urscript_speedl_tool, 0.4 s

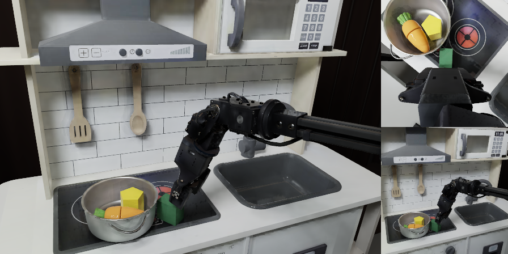R 5 287 424, -29 94 16, 48 -1 88, 39. Camera 351, 2 38 93, 100 -4 0

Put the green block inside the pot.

speedl(in_tool([0.001, -0.001, 0.000, 0.00, 0.00, 0.00]), a=5)
rq_move(62)
